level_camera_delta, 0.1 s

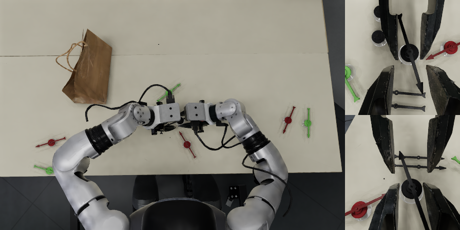R 24 809 128, -81 57 -9, -10 2 99, 24. L -3 795 126, 59 81 4, 10 -2 -99, 34. Camera 860, 0 98 18, 100 0 0

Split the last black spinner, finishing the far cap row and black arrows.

R500500500500500500476 L500500500500500500466
